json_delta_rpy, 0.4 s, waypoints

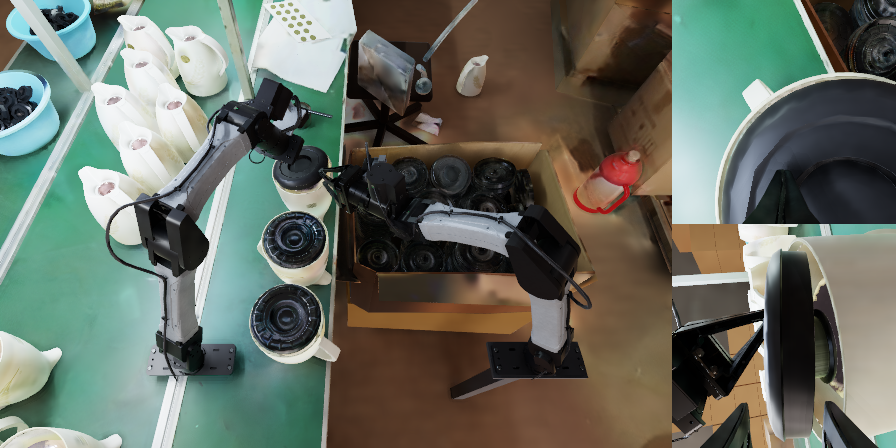R 373 82 223, 60 77 -22, -14 -17 -98, 37. L 451 171 219, 42 -22 -88, -45 -89 0, 0. Camera -162 43 950, 49 2 -87, 0 -100 -2

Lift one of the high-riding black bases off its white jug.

{"right": {"position": {"x": 8.2, "y": 9.3, "z": -1.8}, "rotation": {"roll": 0.0, "pitch": 0.3, "yaw": -0.4}, "grip": 0.36}, "left": {"position": {"x": -1.0, "y": -0.4, "z": -4.9}, "rotation": {"roll": 0.6, "pitch": 1.0, "yaw": -0.3}}}
